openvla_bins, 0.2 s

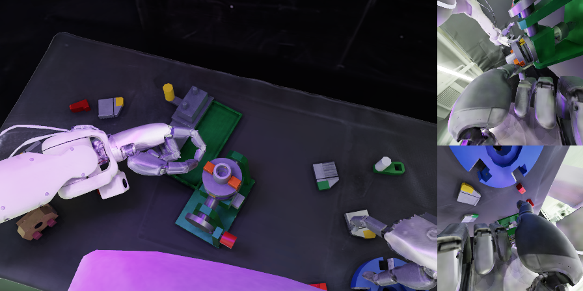R 270 193 672, -37 37 85, 10 93 -36, 71, tips -54 -53 202, -53 -134 203, -21 -75 99, -2 -79 92, 15 -87 82. L -34 27 670, 88 48 7, 35 -73 58, 0, tips -37 93 188, -38 98 190, -20 75 102, 0 77 96, 19 83 84. Camera 796, 0 -40 -92

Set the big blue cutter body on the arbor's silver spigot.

137 133 129 127 130 120 197 128 128 128 128 128 128 128 128 128 128 128 128 128 128 128 128 128 128 128 128 128 0 128 128 128 128 128 128 128 128 128 128 128 128 128 128 128
